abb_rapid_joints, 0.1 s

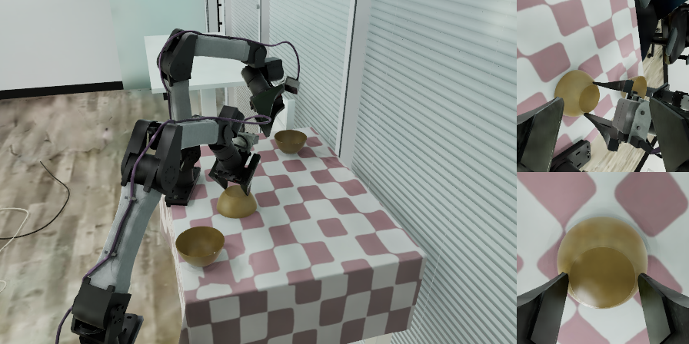R joints 72 136 118 -38 4 5, 178 230 69, 23 51 -83, 92 -40 1, 70. L joints 39 87 74 -78 56 27, 256 348 211, 51 -65 -57, -2 -67 74, 86. Camera 336 -804 725, -8 86 -50, 100 9 0
T_ROB_R: MoveAbsJ [72.4,136.3,118.0,-38.2,3.5,4.9], vmax, fine, tool0;
T_ROB_R: g_MoveTo 70.1;
T_ROB_L: MoveAbsJ [39.0,87.2,73.6,-77.5,55.5,26.5], vmax, fine, tool0;
T_ROB_L: g_MoveTo 86.1;

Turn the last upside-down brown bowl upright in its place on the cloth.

T_ROB_R: MoveAbsJ [72.2,135.8,120.8,-41.7,3.1,5.0], vmax, fine, tool0;
T_ROB_R: g_MoveTo 30.1;
T_ROB_L: g_MoveTo 86.8;
